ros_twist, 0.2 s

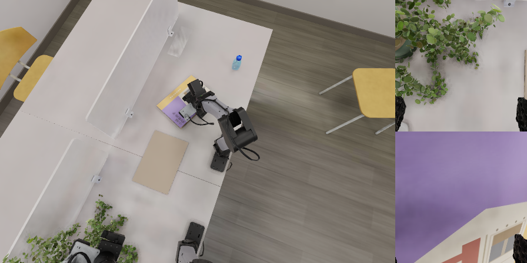R 226 -404 36, 35 -19 -92, 84 -38 39, 92. L 271 271 308, 46 0 -89, 0 -100 0, 94. Camera 47 9 1059, 10 -27 -96, -94 -35 0

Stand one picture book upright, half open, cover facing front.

right_twist: {linear: {x: 0.014, y: -0.007, z: 0.023}, angular: {x: -0.11, y: -0.25, z: 0.00}}
right_gripper: {position: 0.092}
left_twist: {linear: {x: 0.000, y: 0.000, z: 0.000}, angular: {x: 0.00, y: 0.00, z: 0.00}}
left_gripper: {position: 0.094}
